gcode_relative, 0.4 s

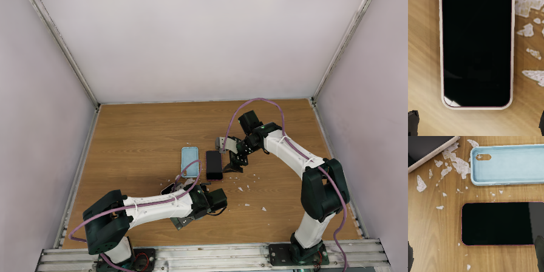R 320 -59 138, -1 64 -77, 100 0 -1, 87. L 154 90 65, 29 23 -93, 60 -80 -1, 87. Camera -123 17 952, 57 0 -82, -3 -100 -2

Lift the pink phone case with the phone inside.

T1 G91 G1 X0.2 Y0.6 Z0.1 A0.1 B0.1 C0.1 S88.8
T2 G91 G1 X6.3 Y7.2 Z-16.5 A0.7 B0.3 C0.2 S88.8
